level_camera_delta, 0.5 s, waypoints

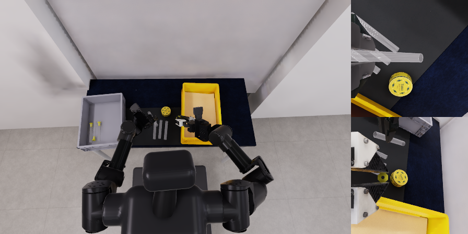R 37 1203 510, -44 69 57, 90 31 31, 21. L -136 1258 505, 16 92 37, 74 -36 56, 19. Camera 1385, 1 92 39, 100 -1 0

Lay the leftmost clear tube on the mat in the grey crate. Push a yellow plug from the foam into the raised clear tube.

R416491453514507534489 L512474520491473478487
